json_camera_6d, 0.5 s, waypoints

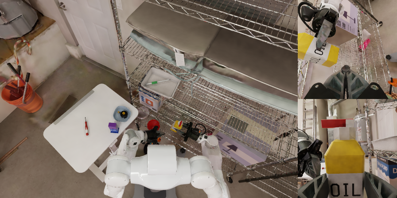R 194 193 1206, -90 -44 4, 40 -77 50, 46. L 98 245 1210, 82 3 58, -34 84 43, 0. Camera 1297, -1 -49 -87
{"right": {"position": [0.194, 0.193, 1.206], "rotation": [0.191, -0.464, -0.865, 0.396, -0.770, 0.500], "gripper": 0.046}, "left": {"position": [0.098, 0.245, 1.210], "rotation": [0.471, 0.542, -0.696, -0.336, 0.840, 0.427], "gripper": 0.000}}

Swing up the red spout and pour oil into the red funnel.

{"right": {"position": [0.194, 0.193, 1.206], "rotation": [0.192, -0.464, -0.865, 0.396, -0.770, 0.500], "gripper": 0.000}, "left": {"position": [0.116, 0.207, 1.162], "rotation": [0.387, 0.243, -0.889, -0.285, 0.949, 0.135], "gripper": 0.000}}
